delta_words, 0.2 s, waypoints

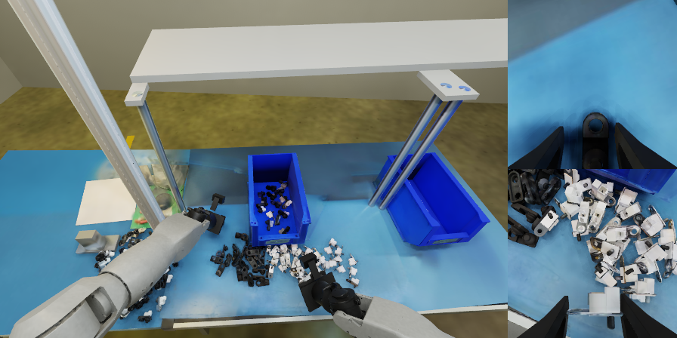R 162 803 248, -23 83 52, 91 -2 42, 41. L -145 894 511, 21 86 47, 91 0 -41, 41. Base. Camera 909, 0 75 66, 100 0 0

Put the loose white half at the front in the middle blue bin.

R left 10 up 15 away 18 close 11 L left 1 down 1 away 1 tipaway 1 open 1 B500500500
